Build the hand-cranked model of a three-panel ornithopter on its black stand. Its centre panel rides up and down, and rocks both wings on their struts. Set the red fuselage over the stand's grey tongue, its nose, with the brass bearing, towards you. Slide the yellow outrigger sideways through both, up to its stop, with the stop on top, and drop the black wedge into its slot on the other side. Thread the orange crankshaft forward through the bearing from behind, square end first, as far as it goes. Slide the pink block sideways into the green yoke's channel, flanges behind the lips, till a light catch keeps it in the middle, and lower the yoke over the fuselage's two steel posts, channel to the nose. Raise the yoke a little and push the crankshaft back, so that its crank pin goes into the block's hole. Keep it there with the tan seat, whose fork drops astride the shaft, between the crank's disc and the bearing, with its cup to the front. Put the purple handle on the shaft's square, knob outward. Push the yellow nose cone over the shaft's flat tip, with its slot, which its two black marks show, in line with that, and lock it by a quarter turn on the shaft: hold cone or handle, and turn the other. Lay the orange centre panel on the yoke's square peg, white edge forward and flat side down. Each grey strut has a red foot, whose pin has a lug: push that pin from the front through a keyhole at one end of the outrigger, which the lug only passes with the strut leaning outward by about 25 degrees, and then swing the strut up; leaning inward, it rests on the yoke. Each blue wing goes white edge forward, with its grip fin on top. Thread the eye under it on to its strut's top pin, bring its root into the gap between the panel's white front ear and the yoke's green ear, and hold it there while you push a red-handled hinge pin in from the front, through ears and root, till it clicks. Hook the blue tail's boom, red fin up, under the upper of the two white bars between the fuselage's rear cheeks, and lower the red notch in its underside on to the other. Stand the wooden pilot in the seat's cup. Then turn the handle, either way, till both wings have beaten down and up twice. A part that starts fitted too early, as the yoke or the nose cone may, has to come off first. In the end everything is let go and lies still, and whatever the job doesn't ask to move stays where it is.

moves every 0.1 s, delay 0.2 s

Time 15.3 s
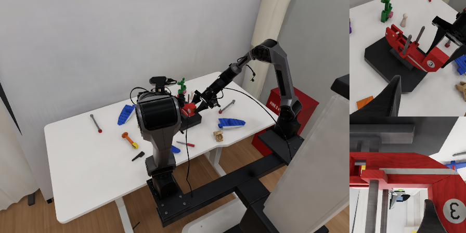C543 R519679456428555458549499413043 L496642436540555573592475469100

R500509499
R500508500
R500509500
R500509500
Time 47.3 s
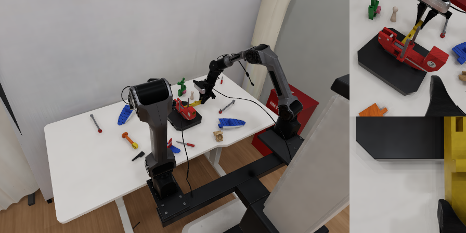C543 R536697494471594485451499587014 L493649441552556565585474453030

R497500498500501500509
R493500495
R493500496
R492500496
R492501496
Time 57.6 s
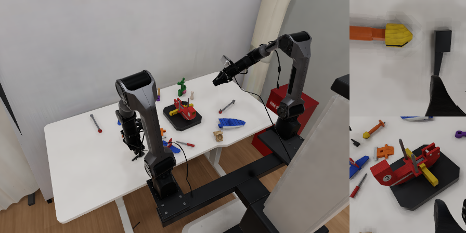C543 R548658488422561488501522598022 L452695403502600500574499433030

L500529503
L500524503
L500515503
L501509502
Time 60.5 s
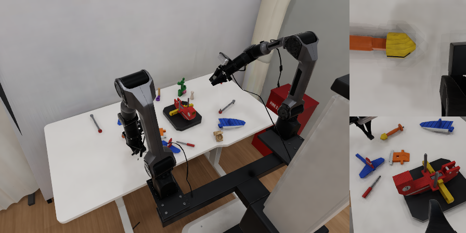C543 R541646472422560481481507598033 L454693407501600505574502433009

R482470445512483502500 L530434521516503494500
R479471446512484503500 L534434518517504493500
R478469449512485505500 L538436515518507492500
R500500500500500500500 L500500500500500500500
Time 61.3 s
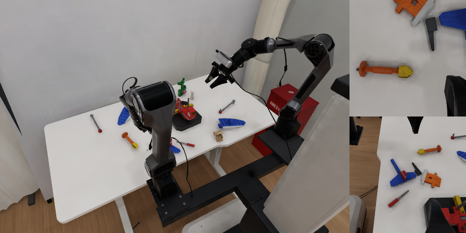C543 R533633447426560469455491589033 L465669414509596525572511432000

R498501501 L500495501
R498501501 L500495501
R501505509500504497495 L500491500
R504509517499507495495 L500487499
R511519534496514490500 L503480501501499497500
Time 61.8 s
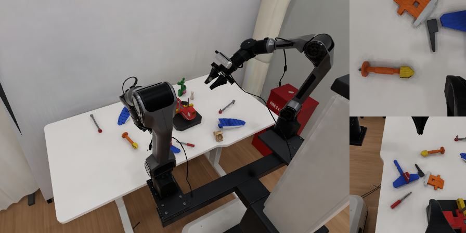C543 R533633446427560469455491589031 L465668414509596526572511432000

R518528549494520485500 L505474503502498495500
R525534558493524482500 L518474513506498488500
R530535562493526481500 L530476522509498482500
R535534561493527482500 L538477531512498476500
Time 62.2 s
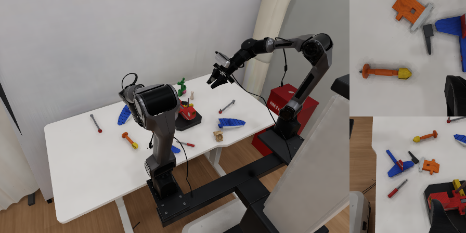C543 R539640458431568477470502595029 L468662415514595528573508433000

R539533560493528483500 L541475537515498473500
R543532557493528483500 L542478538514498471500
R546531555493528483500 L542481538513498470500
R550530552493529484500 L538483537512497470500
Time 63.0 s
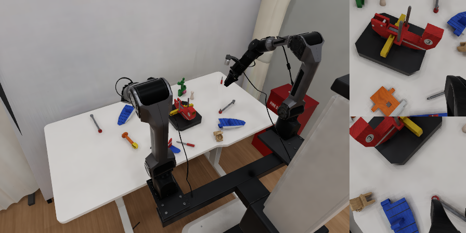C543 R569661490454589498535521592029 L491649437558561554577480439000

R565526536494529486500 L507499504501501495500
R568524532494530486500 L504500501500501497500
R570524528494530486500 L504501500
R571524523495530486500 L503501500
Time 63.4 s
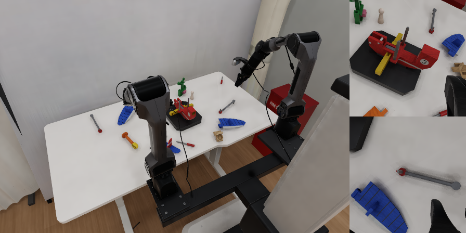C543 R590670500469595502565520573029 L493647440561555557577476441000

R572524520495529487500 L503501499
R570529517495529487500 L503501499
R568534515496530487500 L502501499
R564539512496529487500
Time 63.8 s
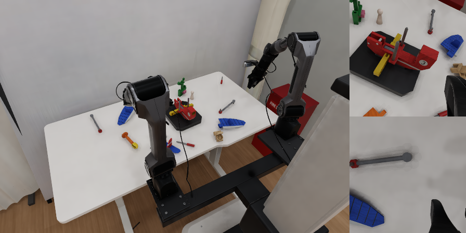C543 R613678505483599501588514546029 L494647440562554557576475440000

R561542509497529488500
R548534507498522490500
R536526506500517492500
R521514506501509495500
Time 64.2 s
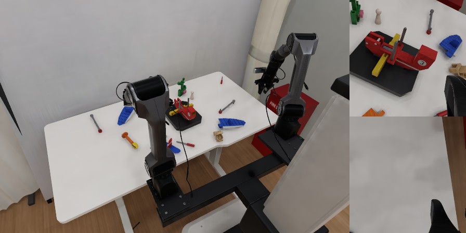C543 R632691506496600498599504515029 L494648440563554556576475440000

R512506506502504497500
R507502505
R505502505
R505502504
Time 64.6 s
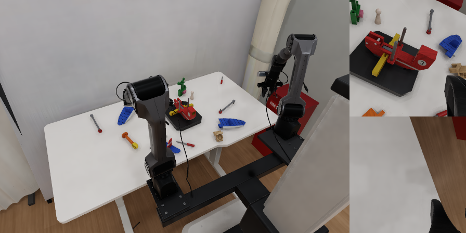C543 R635694506499600498600501508029 L494648440563554556576475440000

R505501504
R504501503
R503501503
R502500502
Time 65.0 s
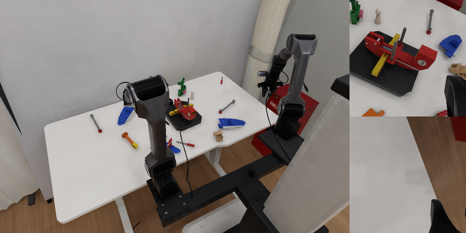C543 R636695507500600499600500509029 L494648440563554556576475440000

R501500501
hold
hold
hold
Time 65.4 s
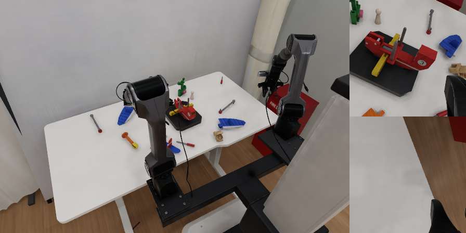C543 R637695507501600499600500508029 L494648440563554556576475440000

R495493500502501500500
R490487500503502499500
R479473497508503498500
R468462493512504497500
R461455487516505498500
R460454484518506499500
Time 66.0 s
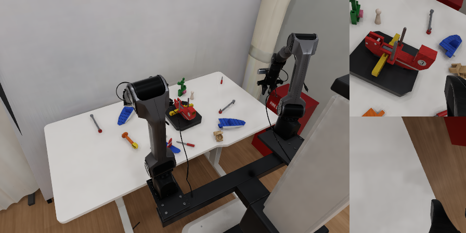C543 R632687508503600507600497504029 L494648440563554556576475440000

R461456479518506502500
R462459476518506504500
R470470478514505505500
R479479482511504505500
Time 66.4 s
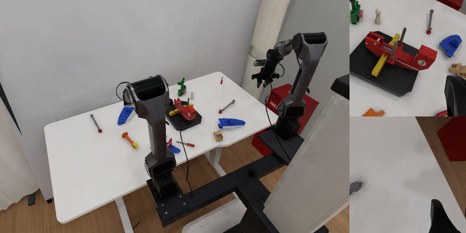C543 R619672503504596528600496497029 L494648440563554556576475440000

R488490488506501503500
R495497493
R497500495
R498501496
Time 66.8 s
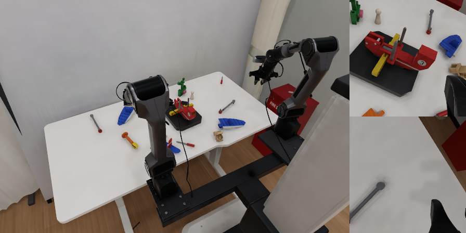C543 R615666500502593537600501493029 L494648440563554556576475440000

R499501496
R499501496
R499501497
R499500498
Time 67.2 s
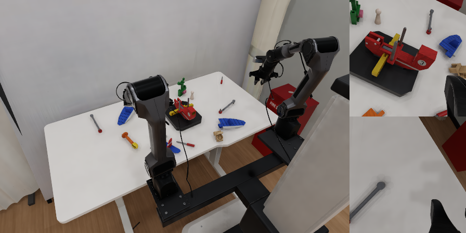C543 R614666499502593537600501493029 L494648440563554556576475440000

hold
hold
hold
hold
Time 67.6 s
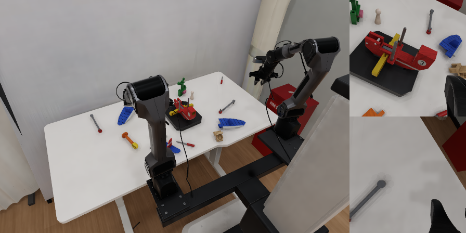C543 R614666499501593537600501493029 L494648440563554556576475440000

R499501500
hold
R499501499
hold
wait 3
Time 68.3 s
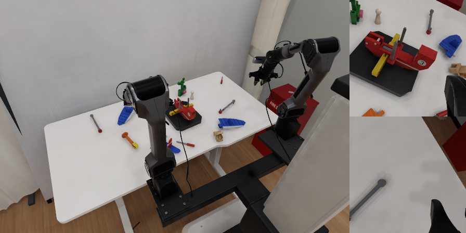C543 R614666498502593537600501494029 L494648440563554556576475440000

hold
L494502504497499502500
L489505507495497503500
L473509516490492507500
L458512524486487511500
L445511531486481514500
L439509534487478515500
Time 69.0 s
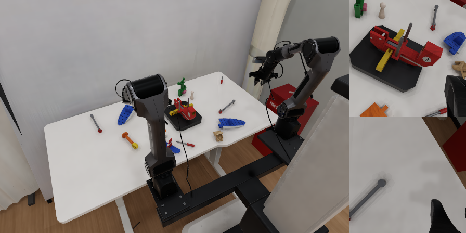C543 R614666498502593537600501494029 L488650443557562554580473446000

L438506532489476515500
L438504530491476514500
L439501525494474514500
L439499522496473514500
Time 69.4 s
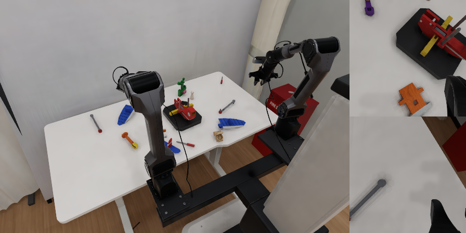C543 R614666498502593537600501494029 L470654453534577554593480470000

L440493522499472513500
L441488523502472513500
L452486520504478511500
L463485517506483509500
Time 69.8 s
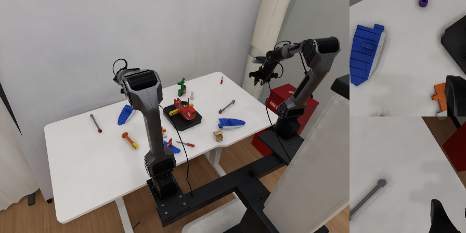C543 R614666498502593537600501494029 L453654459508583555600491498000

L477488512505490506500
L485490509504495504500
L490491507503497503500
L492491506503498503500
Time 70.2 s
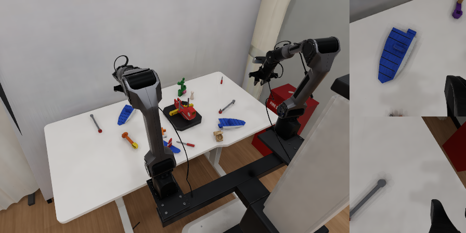C543 R614666498502593537600501494029 L445653462497582557599497510000

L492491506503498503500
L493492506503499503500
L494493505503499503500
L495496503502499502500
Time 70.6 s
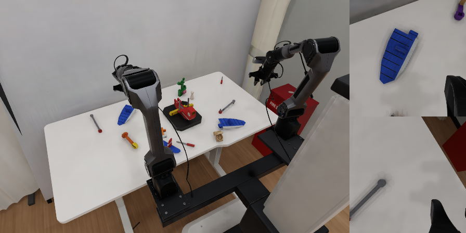C543 R614666498502593537600501494029 L444652463496582558599498511000

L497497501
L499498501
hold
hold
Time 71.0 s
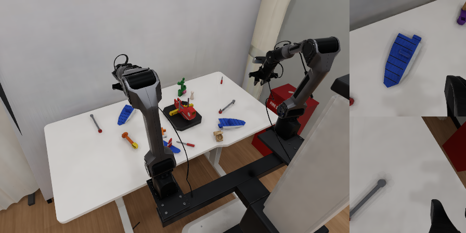C543 R614666498502593537600501494029 L443651464494581559599499512000

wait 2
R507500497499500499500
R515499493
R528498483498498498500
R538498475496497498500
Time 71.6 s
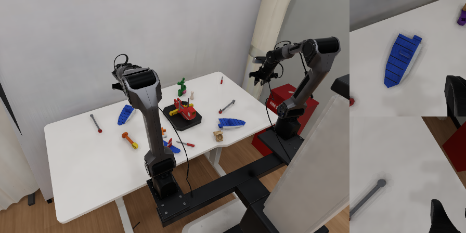C543 R615666498502593537600500494029 L443651464494580559599499512000

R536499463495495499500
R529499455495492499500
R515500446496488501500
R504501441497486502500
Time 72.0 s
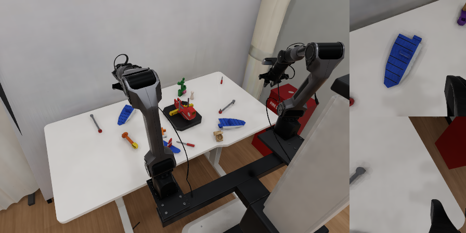C543 R628665488503594535600498498029 L443651464494580559599499512000

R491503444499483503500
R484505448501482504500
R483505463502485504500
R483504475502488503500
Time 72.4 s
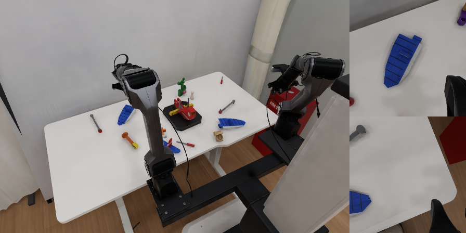C543 R628665470496594535599499514029 L443651464494580559599499512000

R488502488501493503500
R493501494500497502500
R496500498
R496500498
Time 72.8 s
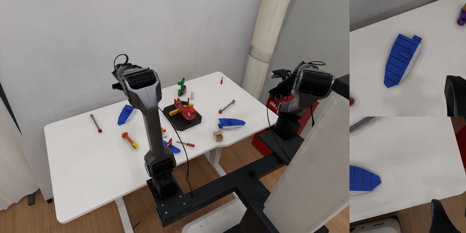C543 R625665464492592537597499524029 L443651464494580559599499512000

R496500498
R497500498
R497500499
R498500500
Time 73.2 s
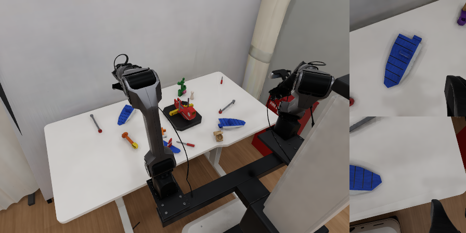C543 R624665464491593537597500524029 L443651464494580559599499512000

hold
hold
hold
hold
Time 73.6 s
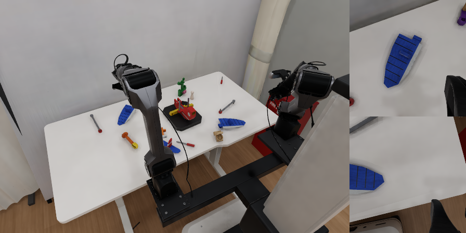C543 R624665464490593537597501524029 L443651464494580559599499512000

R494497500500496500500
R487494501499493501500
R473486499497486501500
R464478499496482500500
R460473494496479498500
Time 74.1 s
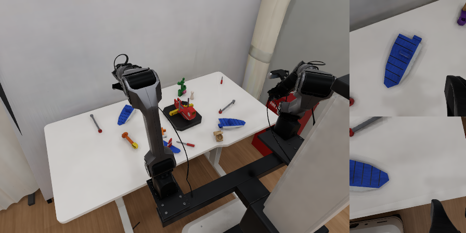C543 R619664463485593534595503533029 L443651464494580559599499512000

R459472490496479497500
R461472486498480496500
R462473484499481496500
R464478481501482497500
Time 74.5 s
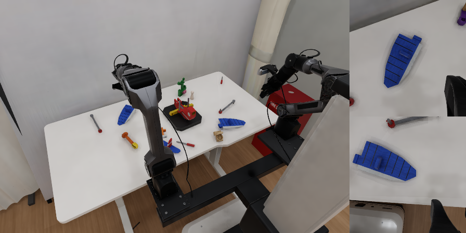C543 R604656459479595523582504557029 L443651464494580559599499512000

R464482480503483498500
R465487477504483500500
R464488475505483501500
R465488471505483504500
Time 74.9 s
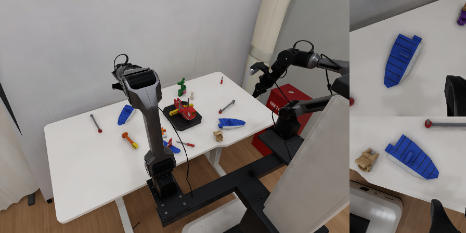C543 R591650451476595519566502575029 L443651464494580559599499512000

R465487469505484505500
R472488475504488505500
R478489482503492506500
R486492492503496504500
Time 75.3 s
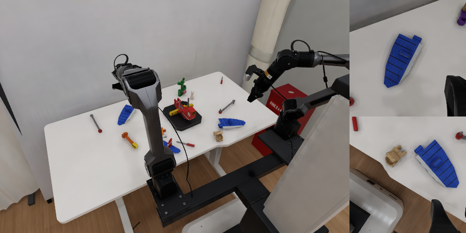C543 R581648439470594516548501588029 L443651464494580559599499512000

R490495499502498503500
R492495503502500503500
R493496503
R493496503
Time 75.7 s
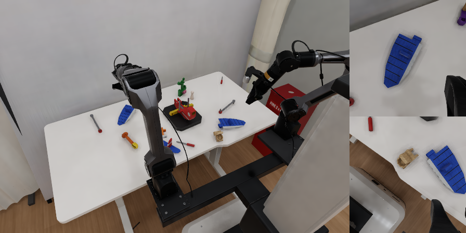C543 R579647437467593515545501589029 L443651464494580559599499512000

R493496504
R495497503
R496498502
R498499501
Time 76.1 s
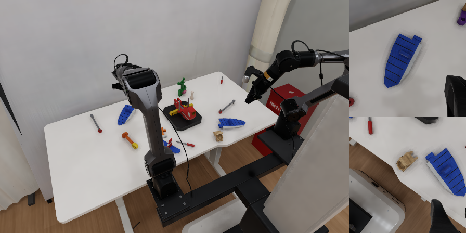C543 R578646437466592516545501589029 L443651464494580559599499512000

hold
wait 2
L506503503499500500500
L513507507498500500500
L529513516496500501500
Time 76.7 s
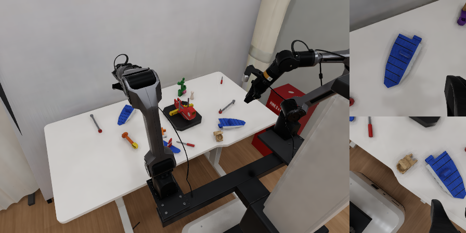C543 R578646438465592517545501589029 L444651464494581559599499512000

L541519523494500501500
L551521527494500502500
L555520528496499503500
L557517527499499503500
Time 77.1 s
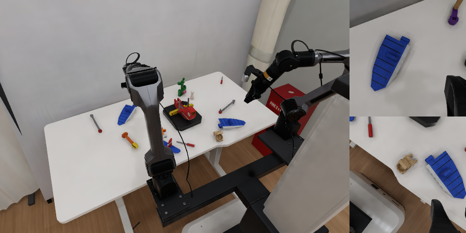C543 R578646438465592517545501589029 L456655470493583555599501511000

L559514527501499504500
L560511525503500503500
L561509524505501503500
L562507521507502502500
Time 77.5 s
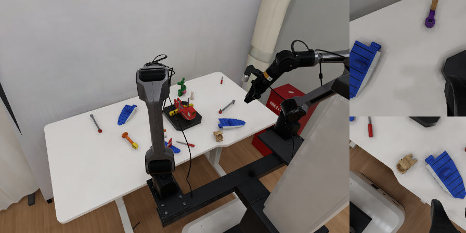C543 R578646438465592517545501589029 L477660479489583555599506511000

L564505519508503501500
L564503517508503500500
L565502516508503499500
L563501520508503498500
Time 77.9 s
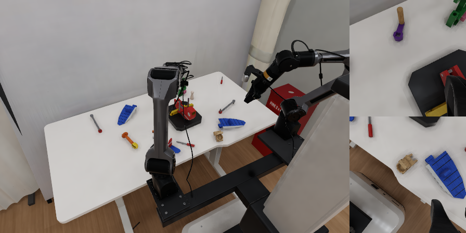C543 R578646438465592517545501589029 L499661486489578562599507508000

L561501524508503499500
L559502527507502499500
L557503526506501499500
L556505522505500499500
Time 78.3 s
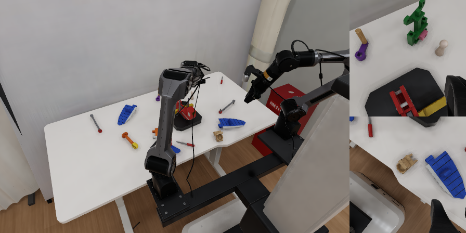C543 R578646438465592517545501589029 L521660494495570571600504503000

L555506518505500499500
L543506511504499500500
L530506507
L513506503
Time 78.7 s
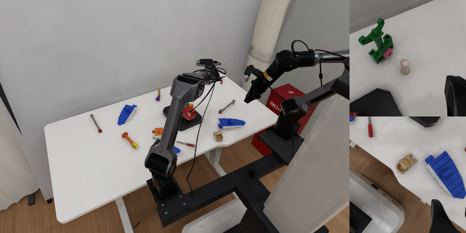C543 R578646438465592517545501589029 L542660501499565576600500501000

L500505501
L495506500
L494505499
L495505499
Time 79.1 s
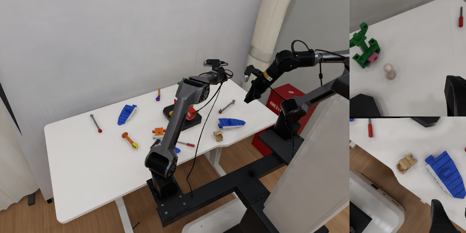C543 R578646438465592517545501589029 L546660502499564577600500502000

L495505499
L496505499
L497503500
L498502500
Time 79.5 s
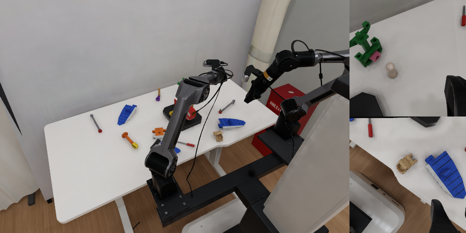C543 R578646438465592517545501589029 L545661502497565576600502503000

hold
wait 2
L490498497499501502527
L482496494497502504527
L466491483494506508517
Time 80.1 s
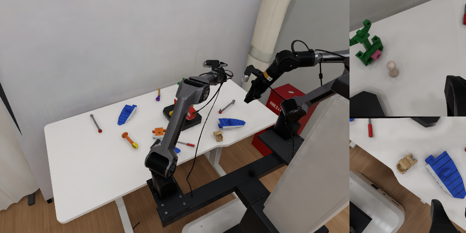C543 R578646438465592517545501589029 L545662501496565576600502503009

L456482475492509511500
L451479466490512512500
L450479461490513512500
L452483455490514511500
